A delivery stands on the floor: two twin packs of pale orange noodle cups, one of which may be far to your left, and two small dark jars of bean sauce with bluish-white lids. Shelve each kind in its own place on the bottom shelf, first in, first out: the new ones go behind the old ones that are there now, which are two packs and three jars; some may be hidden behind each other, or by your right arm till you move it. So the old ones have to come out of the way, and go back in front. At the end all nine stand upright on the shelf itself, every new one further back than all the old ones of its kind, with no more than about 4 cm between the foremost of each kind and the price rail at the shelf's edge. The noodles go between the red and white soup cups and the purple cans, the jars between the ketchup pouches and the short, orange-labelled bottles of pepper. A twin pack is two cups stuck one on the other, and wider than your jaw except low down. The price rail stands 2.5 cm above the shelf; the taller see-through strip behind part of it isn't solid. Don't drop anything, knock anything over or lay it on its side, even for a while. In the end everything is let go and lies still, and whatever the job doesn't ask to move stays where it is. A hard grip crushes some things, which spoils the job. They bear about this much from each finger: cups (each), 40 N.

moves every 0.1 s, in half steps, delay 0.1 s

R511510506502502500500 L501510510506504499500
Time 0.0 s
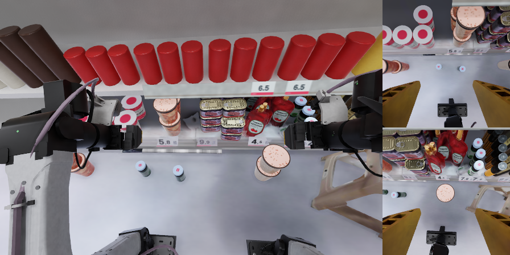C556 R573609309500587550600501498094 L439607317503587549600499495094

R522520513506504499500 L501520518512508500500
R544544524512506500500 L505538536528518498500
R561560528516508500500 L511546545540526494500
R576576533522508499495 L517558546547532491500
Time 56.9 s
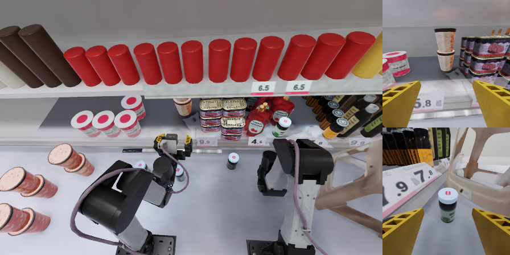C556 R607686319595516527528498404083 L472651345511503599599500489093

L493516479494498501500
L496508486
L497502492
L497502496
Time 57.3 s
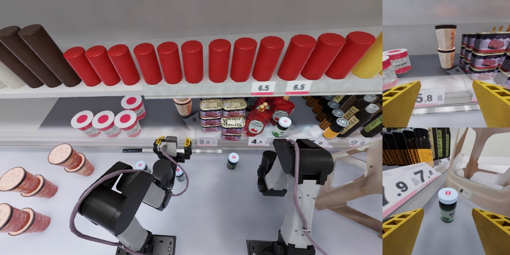C556 R607686319595516527528498404083 L471653343511505599599500489093

L500504498
hold
hold
hold
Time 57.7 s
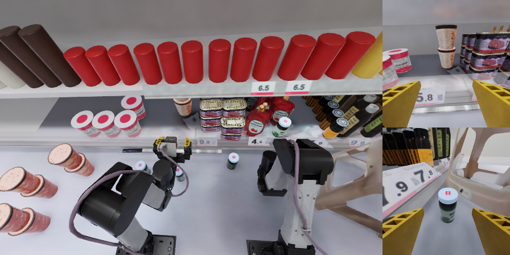C556 R607686319595516527528498404083 L471653342510505599599500490093

hold
R482498499500494502500 L482506499496498501500
R464498499500488502500 L465510497494498501500
R421492499503474504500 L424518491490496501500
R389486500505462503500 L393524489488494502500
R360482496507450505500 L370532480486494500500
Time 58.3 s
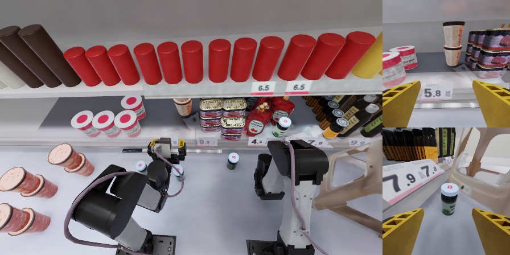C556 R599687318592518535537495407083 L461655341504509600600500496093

R345480490507444505500 L367536475484498500500
R338480487507440507500 L366538469486500500500
R338478485509440507500 L370534466488504500500
R339480479507440507500 L375536462488506502500
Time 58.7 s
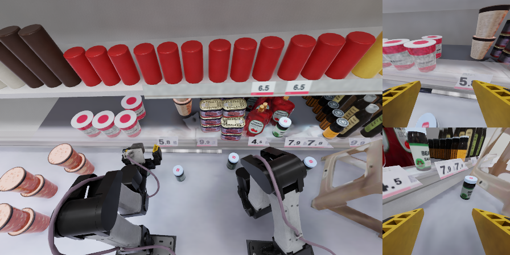C556 R571684317573520566568495427083 L432660337490517598599499510093

R341480475507440505500 L379544459488506502500
R340478471507440505500 L381546457488508500500
R342480468505442503500 L375540462494508501500
R343480464505444503500 L369528462501508504500
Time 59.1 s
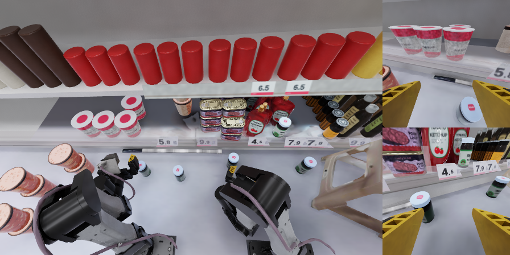C556 R542682312541520589591497459083 L406667327481524595598497520093

R343480462505446505500 L371528458503510506500
R337482461505446503500 L372528452503510506500
R330480460505446503500 L369528448505510507500
R332482458504448501500 L373528444509512507500
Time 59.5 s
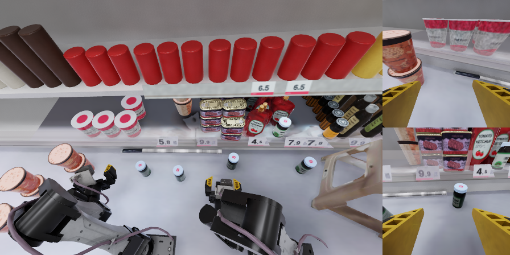C556 R516680305510519598599498490083 L380672318475525594596497527093

R334484455502448500500 L372530442509512509500
R351492459500454498500 L392528449511516506500
R369500462499458494500 L407524457511518508500
R399510472497464492500 L438522475511522506500
